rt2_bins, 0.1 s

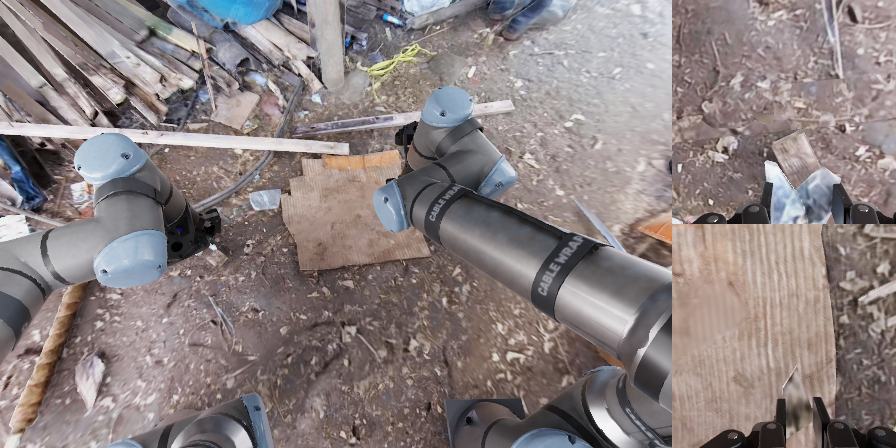R 531 -185 60, 0 0 -100, 8 -100 0, 22. L 398 293 107, -1 0 -100, -46 89 0, 41. Camera 148 7 748, 42 -1 -91, -2 -100 0

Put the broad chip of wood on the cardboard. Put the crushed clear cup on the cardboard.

0 128 128 125 128 128 128 254 136 108 128 128 127 122 255
